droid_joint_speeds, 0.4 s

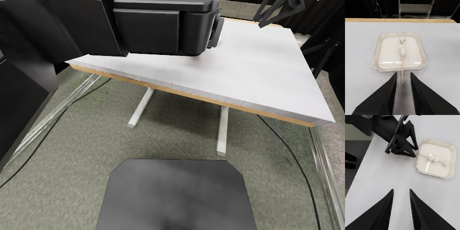R joints -91 45 77 -69 -114 64 88, 598 -213 104, -1 55 -84, 100 2 0, 35. L joints 86 -7 -90 101 88 76 -34, 641 -75 33, 78 -26 -58, -30 -95 1, 30. Torso joints 300. Base. Camera 219 24 226, 51 0 -86, 2 -100 1

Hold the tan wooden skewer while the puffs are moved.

[0.00, 0.00, 0.00, 0.00, 0.00, 0.00, 0.00, 0.66, -0.02, 0.00, 0.00, -0.01, -0.01, 0.00, 0.01, 0.70, 0.000, 0.000, 0.000, 0.000]
